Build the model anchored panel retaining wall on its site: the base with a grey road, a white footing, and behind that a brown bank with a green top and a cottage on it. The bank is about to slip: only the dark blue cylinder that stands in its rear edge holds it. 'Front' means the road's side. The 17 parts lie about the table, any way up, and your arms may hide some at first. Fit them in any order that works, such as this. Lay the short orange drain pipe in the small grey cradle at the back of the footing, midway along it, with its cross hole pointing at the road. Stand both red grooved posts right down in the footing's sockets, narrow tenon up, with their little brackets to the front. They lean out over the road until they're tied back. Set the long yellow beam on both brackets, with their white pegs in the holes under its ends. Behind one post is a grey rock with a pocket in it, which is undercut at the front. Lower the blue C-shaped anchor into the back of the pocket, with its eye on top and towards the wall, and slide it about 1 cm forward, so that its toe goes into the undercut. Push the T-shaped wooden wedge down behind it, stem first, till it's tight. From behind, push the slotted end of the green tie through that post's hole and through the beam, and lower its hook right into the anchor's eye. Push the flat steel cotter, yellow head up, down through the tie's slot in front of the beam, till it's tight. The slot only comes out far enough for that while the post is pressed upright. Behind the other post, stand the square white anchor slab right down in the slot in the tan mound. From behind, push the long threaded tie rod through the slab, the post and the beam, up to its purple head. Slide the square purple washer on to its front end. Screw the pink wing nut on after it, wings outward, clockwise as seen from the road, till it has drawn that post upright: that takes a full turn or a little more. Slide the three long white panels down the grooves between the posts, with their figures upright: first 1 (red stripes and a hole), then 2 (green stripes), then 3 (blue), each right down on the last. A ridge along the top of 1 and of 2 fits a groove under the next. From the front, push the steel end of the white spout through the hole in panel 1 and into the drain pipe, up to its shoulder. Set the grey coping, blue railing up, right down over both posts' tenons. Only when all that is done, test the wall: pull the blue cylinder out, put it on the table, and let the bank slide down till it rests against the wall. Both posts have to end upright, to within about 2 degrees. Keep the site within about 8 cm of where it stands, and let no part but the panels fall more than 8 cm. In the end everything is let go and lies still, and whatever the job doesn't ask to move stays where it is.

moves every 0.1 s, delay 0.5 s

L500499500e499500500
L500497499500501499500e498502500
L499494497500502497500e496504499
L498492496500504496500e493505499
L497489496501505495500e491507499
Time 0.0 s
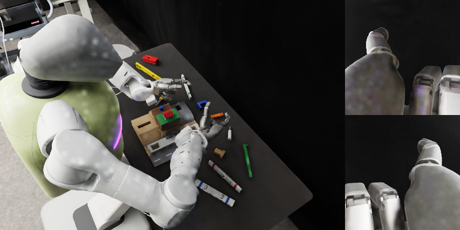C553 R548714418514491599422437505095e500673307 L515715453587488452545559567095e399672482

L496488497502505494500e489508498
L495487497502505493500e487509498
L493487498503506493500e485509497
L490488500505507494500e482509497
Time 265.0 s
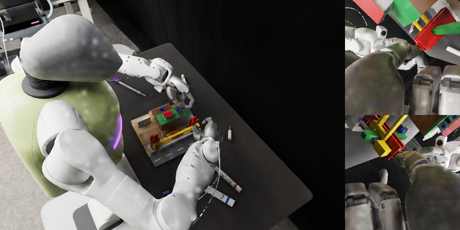C553 R531724407470564570410506456024e496670293 L516722428516567427596507527000e405682474

L500508510507501500500e501499500
L500506507505501500500e501499500
L500504505504501500500e501500500
L500502503e500500500
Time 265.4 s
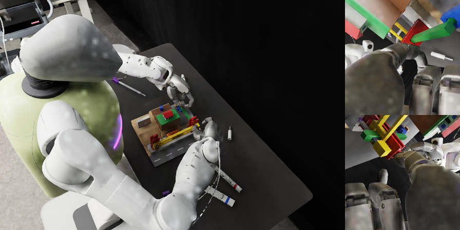C553 R531724407470564570410506456024e496670293 L517728435515578439596502526000e406682474

Le500500500
hold
hold
hold
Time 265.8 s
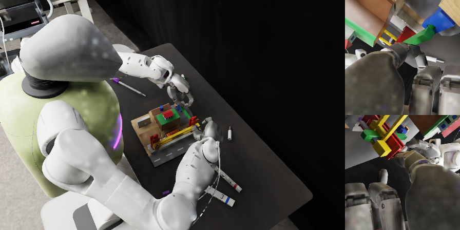C553 R531724407470564570410506456024e496670293 L517731439514584447597500525000e406682474

hold
L500502500
L500503500
L500503500
L500504500
L500504500
L500504500
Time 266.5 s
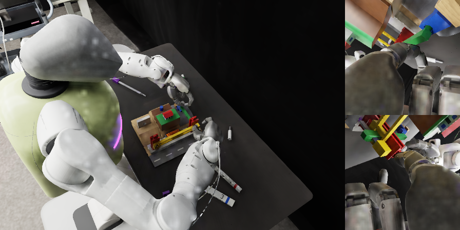C553 R531724407470564570410506456024e496670293 L517732439514584448597499525000e406682474

L500503500
L500503499
L500504499
L500504500
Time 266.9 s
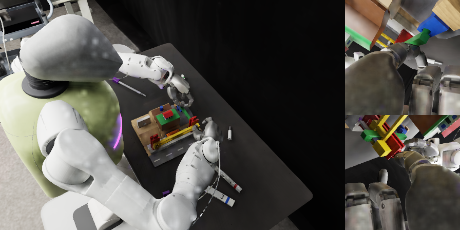C553 R531724407470564570410506456024e496670293 L517733439514584448597500525000e406682474

L500504500
L500504500
L500504500
L500500500
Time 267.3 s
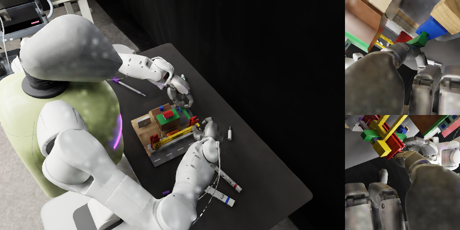C553 R531724407470564570410506456024e496670293 L517734439514584448597499525000e407682473

hold
hold
hold
hold
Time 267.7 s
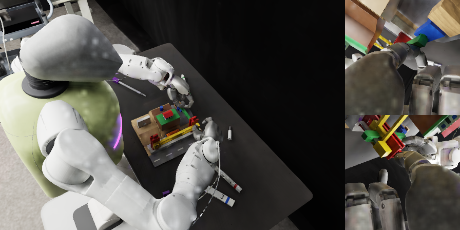C553 R531724407470564570410506456024e496670293 L517735439514584448597499525000e407683473

L499495500
L499489500
L500486501
L500486501
L500477501500499500540
L501467501500499500540
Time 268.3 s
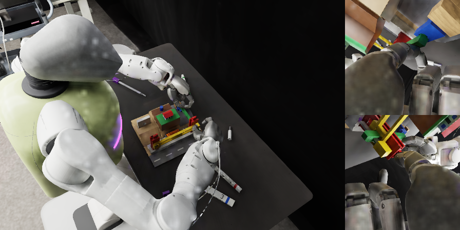C553 R531724407470564570410506456024e496670293 L517735439514584448597499525000e407683473

L501464501500500499527
L500464501500500499505
L500479501
L501495501
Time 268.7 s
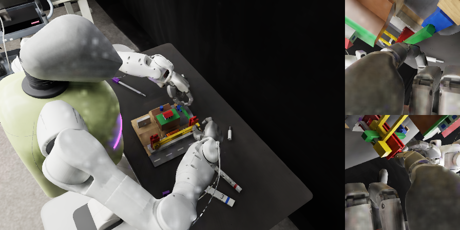C553 R531724407470564570410506456024e496670293 L516729439513584448597500525006e406681475

hold
hold
hold
hold
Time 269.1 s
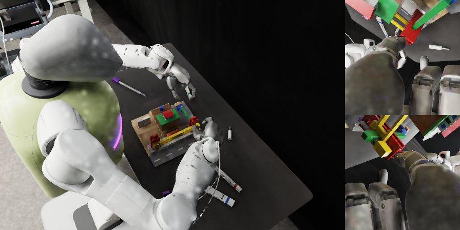C553 R531724407470564570410506456024e496670293 L516715439514584448597499525038e405678477

L500499499e500501499
L499500498498500499500e497505498
L498501498495499498500e494511495
L497502498493497497500e489516493
L495503498493496496500e485520491
L493505502492495495500e481523488
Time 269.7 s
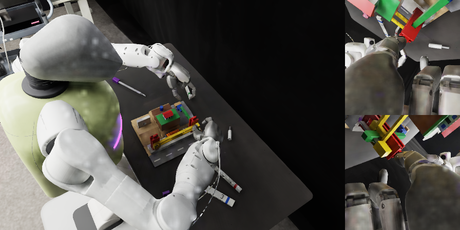C553 R531724407470564570410506456024e496670293 L516715439514584448597499525038e404678477

L490507507491493494500e477525485
L487509513491491494500e472526483
L482513520491489495500e468525480
L476516528493487496500e464523478
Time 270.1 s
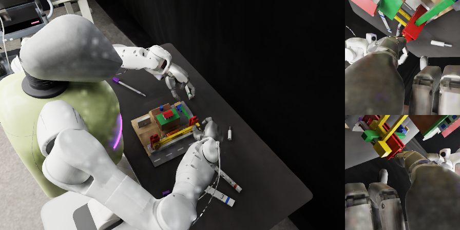C553 R531724407470564570410506456024e496670293 L515715439519580443596498528038e401683475

L469520535495486497500e460520476
L462524541496484497500e457516474
L454527545498483499500e454511473
L445529548501483501500e453506472
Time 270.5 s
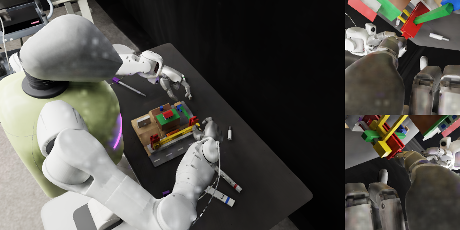C553 R531724407470564570410506456024e496670293 L511718443533570436591494540038e390693468

L437529549504483503500e453501472
L431528548506484505500e454495473
L427525546507485506500e456491474
L425520542508486507500e459487475
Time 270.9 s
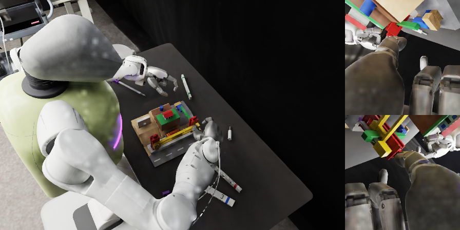C553 R531724407470564570410506456024e496670293 L497727460550563441580493560038e373701458

L425515538509488508500e462484477
L428510533510491508500e467482480
L435505527509493508500e471481483
L444501522508494508500e477482486
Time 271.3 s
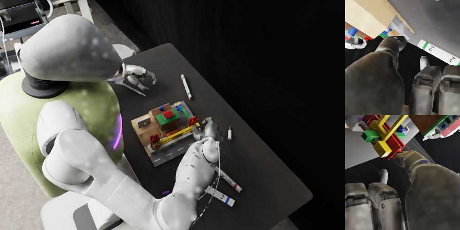C553 R531724407470564570410506456024e496670293 L469739481559570459563491577038e353700446

L454499517507495507500e482485489
L467498512505497505500e487489492
L482498506503499503500e493494496
L494499502e498498499
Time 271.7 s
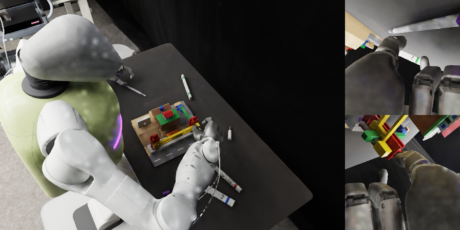C553 R531724407470564570410506456024e496670293 L438744497556580479551487585038e338694437

hold
hold
hold
hold
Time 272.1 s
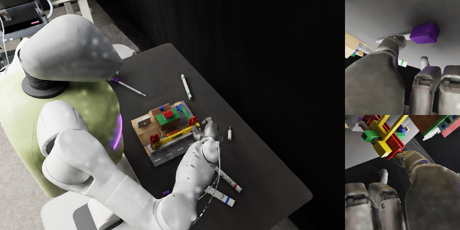C553 R531724407470564570410506456024e496670293 L421744504549586490547483587038e331688433

L502506501
L503511501
L504510501
L504510501500499500500
L504510501e501498508
L502508501499499500492e499496509
L501506501500500500492
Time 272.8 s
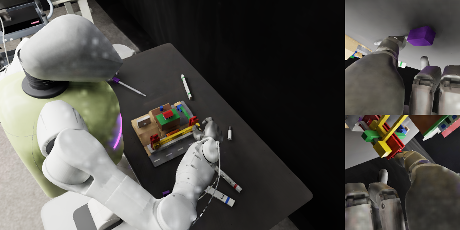C553 R531724407470564570410506456024e496670293 L420745504549587491547483587038e331688433

L502506500500500500493
L502505500
L501503501
hold
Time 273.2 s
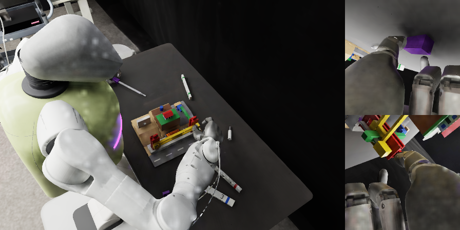C553 R531724407470564570410506456024e496670293 L422750505549587491546483587037e332689435

L500499500500500500472
L500499500500500500472
L500500500500500500483
L500500500500500500483
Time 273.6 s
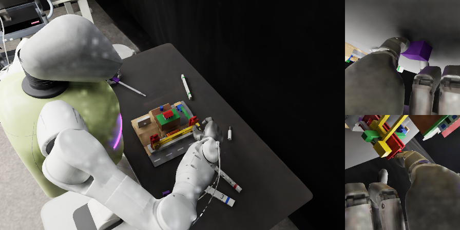C553 R531724407470564570410506456024e496670293 L422752505549587491546484587029e333689436

L500500500500500500483
L501499500
L501497500
L500493500e495493504
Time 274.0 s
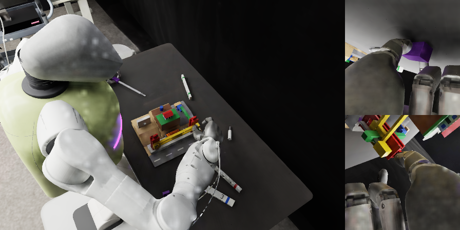C553 R531724407470564570410506456024e496670293 L422752505549587491546483587020e333689436

L499491500e494491504
L486477503
L472463505
L482478502
L495496500
hold
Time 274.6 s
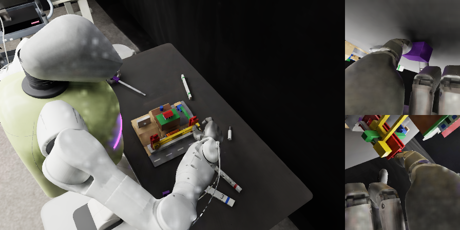C553 R531724407470564570410506456024e496670293 L422750505549587491546483587020e331687437

hold
hold
L522500478498509500490e503502505
L562498430496528500490e510506517
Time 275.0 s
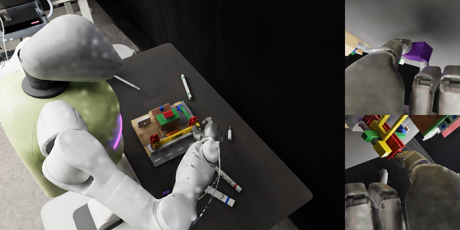C553 R531724407470564570410506456024e496670293 L415740506549587491546483587020e327682435

L579492395496541500490e514507526
L554490412497533500490e512504522
L519494463499514500490e505501509
L503499493
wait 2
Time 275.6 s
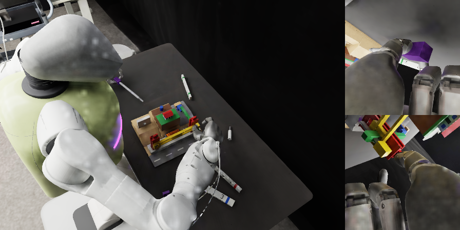C553 R531724407470564570410506456024e496670293 L432740486544586474568487572020e329683439

hold
L501500499
L501499497501499500490
L501499496
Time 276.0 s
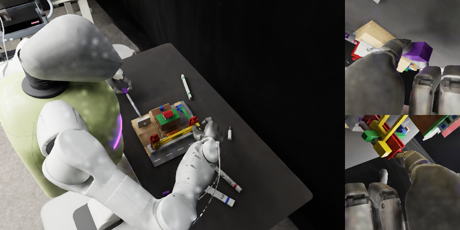C553 R531724407470564570410506456024e496670293 L441738470537586464582488556020e331684444

L500500498e496490509
L501500499e497489512
L501500498
L502500496
L502500496
L501500498
L501500499e499495505
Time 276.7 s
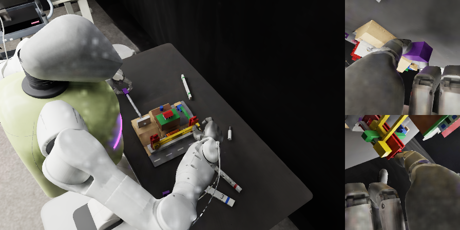C553 R531724407470564570410506456024e496670293 L442738469538586465581487557020e331683445

L502500498e499495506
L502500497
L502499497
L502499498
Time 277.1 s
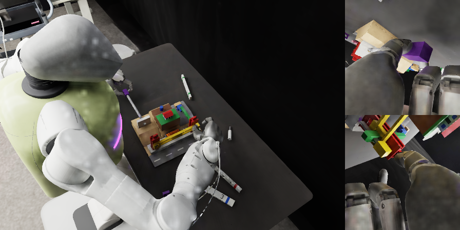C553 R531724407470564570410506456024e496670293 L442738467537586465581488557020e331682446

L501500498
L501500497
L502500497
L502500497e500496505
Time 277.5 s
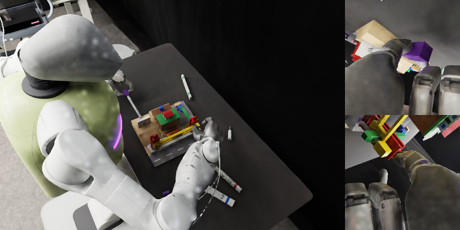C553 R531724407470564570410506456024e496670293 L443738466537586465581488557020e330681447

L501500498e499495505
L501500498
L502500497
L502499497
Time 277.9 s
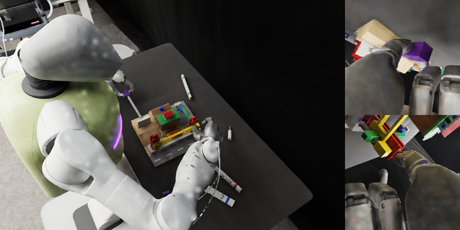C553 R531724407470564570410506456024e496670293 L443738465538586465581487557020e331681447

L502499497
L501500498
L501500498
L502500497
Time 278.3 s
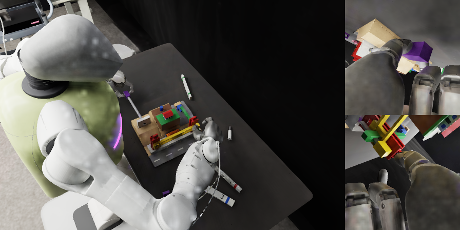C553 R531724407470564570410506456024e496670293 L444738464537586465581488557020e330680448

L502500497
L502500497e500497505
L502500497e500496505
L502500497
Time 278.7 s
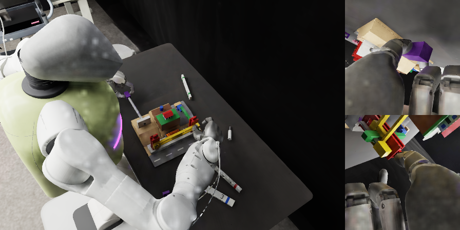C553 R531724407470564570410506456024e496670293 L445738463538586465581487557020e331680448

L502500497
L502499497
L502499498
L502500498
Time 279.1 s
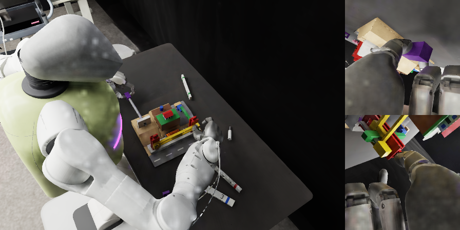C553 R531724407470564570410506456024e496670293 L445738462537586465581488557020e331680449

L502500497
L502500497
L502500497
L502500497e500497504
